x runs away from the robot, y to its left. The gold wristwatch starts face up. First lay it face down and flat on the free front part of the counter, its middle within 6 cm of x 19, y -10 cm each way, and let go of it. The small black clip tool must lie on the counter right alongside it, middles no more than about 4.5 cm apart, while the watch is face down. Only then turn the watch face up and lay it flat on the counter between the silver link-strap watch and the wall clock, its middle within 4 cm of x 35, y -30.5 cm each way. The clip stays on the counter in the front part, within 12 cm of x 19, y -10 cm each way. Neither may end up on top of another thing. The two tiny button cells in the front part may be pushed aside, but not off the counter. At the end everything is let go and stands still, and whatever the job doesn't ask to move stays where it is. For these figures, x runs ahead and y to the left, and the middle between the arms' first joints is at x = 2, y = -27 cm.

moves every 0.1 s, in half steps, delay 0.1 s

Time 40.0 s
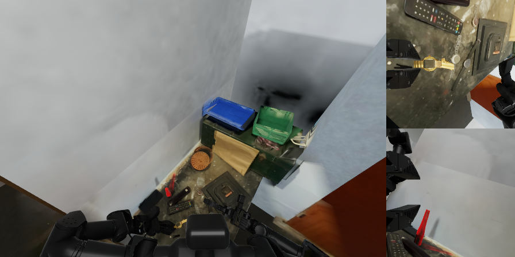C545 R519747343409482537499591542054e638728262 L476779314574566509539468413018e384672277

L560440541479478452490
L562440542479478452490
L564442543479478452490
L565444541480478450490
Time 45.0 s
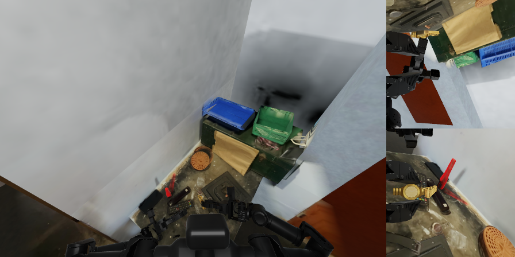C545 R519770347423555534564561546034e639725279 L494750329588482543501409458036e381714266

R494546521509494446490
R488548519507492445490
R489550517507492445490
R488542512506494452490
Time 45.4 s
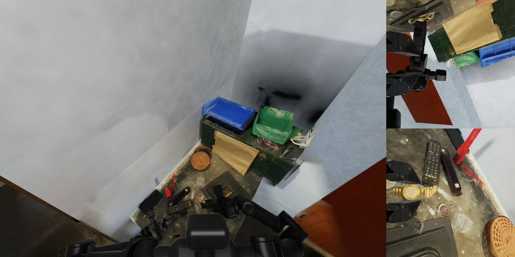C545 R521783350452581535582527550034e625739295 L494750329588481543501409458036e381714266

R489540508503494457490
R489538504502494470490
R492538503503496481490
R497528501501498489490
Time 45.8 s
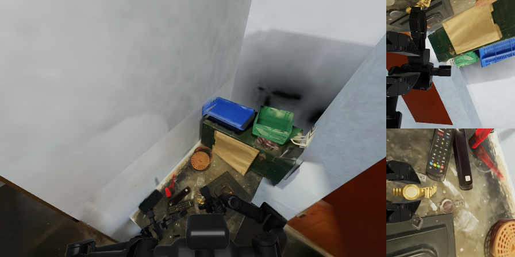C545 R520791352474590536585503553034e611744307 L494750328588481543501409458036e381714267

R498520499e501490512
R499512502e510484512
R503508504
R501506503
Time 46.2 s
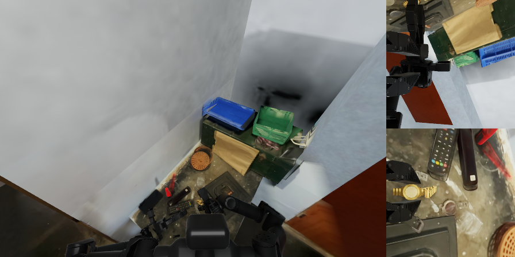C545 R519795351477591535584500554034e610744309 L494750328588481543501409458036e381714267

R501506503
R502504501
R502504501e510486507
R502504501500500500518e510486507
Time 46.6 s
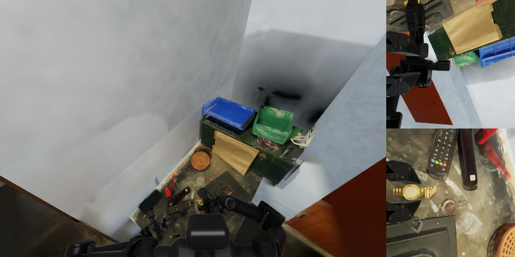C545 R519796352477590536584500554034e610743309 L494750328588481543501409458036e381714267

R503504499501500498518
R504504497500500500515
R500500500500500500507
hold
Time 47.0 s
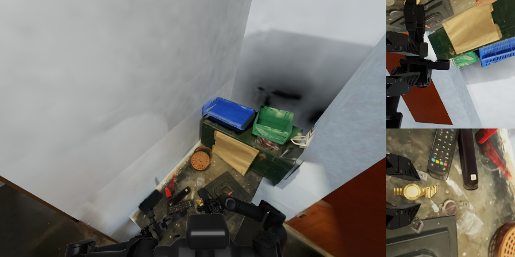C545 R519797352477591536584500554049e611742310 L494750328588481543501409458036e381714267

hold
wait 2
R504488496
R506478492
R510456485
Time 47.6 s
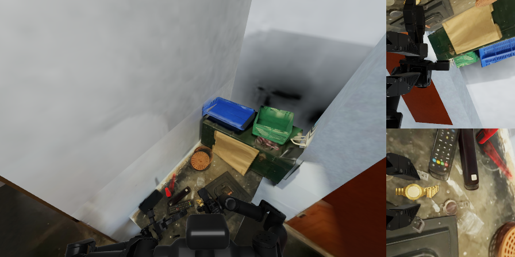C545 R520796351477591535584500554050e612741310 L494750328588481543501409458036e381714267

R515438478
R515432478e527456518
R514434480e528448520
R513452487
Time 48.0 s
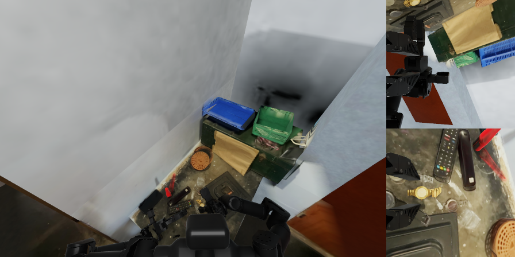C545 R522784346477591535585501553050e615737312 L494750328588481543501409458036e381714267

R509468491
R504486496
R502494501e507482508
Re505484507
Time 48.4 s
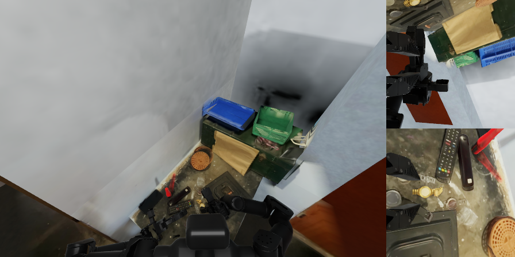C545 R524779344477591535584500554050e617732314 L494750328588481543501409458036e381714267

hold
hold
hold
hold
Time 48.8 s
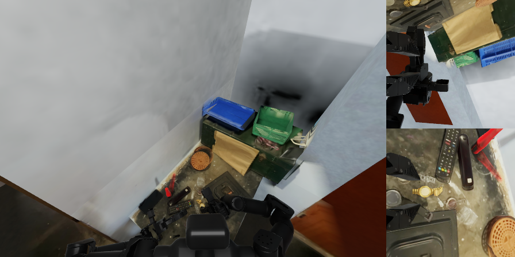C545 R524779345477591536584500553050e618731314 L494750328588481543501409458036e381714267

hold
hold
hold
hold
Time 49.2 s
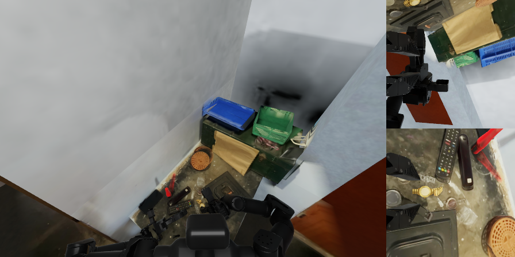C545 R524779345477591536584500554050e618731314 L494750328588481543501409458036e381714267

hold
hold
hold
hold
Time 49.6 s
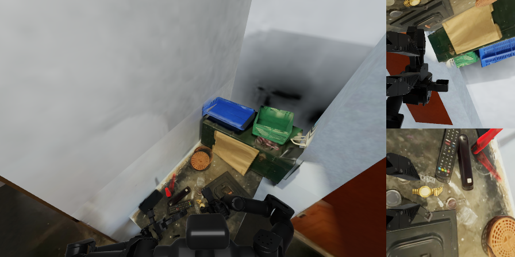C545 R524779345477591536584500554050e618730314 L494750328588481543501409458036e381714267

hold
